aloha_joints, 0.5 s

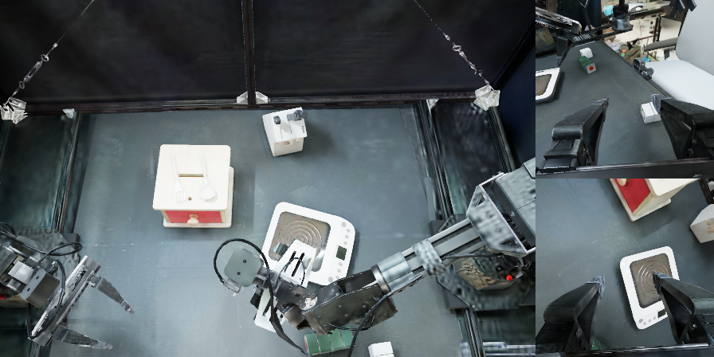R joints 20 14 9 -41 67 64, -30 -25 135, 53 30 -79, 80 -49 35, 61. L joints -31 -46 85 -5 -25 4, -128 234 159, -48 -84 -25, -87 49 0, 54. Camera -265 -12 972, 45 -2 -89, -4 -100 0
[-0.539, -0.808, 1.485, -0.085, -0.435, 0.074, 0.82, 0.351, 0.251, 0.151, -0.721, 1.162, 1.123, 0.93]

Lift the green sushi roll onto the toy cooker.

[-0.539, -0.808, 1.485, -0.085, -0.435, 0.074, 0.83, 0.364, 0.155, 0.247, -0.396, 1.126, 0.733, 0.95]
